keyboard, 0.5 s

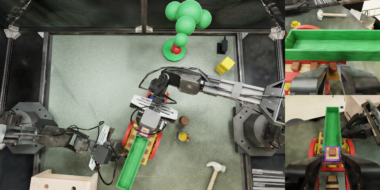R 7 698 -16, -28 64 -71, -93 -1 36, 31. L -68 758 -102, 81 49 -30, -35 0 -94, 11. Camera 861, 0 99 15, 100 0 0

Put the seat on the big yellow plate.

R> f13 w1 x31 L> x11
